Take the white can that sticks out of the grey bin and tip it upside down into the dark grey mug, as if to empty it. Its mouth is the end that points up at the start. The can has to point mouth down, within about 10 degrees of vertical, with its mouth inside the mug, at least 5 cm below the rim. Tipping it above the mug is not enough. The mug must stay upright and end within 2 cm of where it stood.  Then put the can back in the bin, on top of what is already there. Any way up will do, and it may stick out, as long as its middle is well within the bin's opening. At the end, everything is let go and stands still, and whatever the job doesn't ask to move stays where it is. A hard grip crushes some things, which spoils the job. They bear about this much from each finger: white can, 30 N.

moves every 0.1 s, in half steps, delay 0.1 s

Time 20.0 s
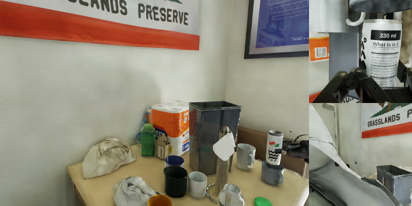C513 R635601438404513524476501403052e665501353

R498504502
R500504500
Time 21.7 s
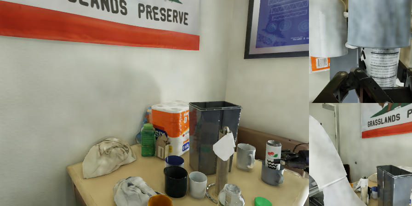C513 R635614437404515524475499403052e665509357

R509518508
R509520508
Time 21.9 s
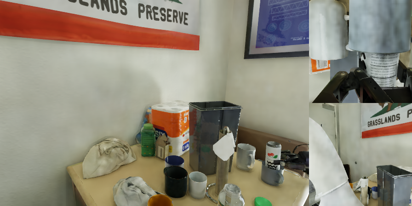C513 R635615437404515524475499403052e666510358

R509520508
R509520508
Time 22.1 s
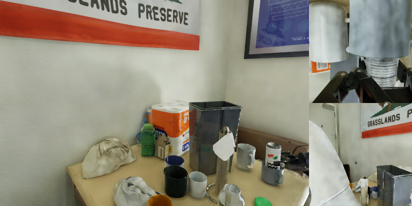C513 R635616437404515524475499403052e666511358

R507514508
R507508508
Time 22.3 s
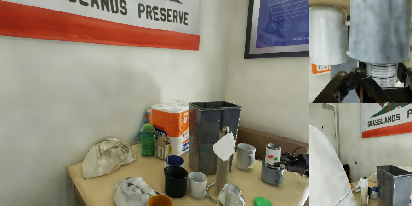C513 R635618437404515524475499403052e666512359

R507504508
R507500508
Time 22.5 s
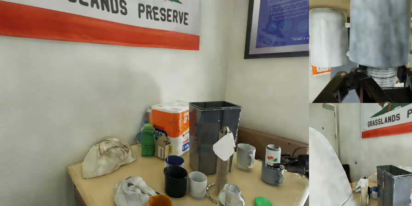C513 R635619437404515524476499403052e666513359

R507498506
R507498506
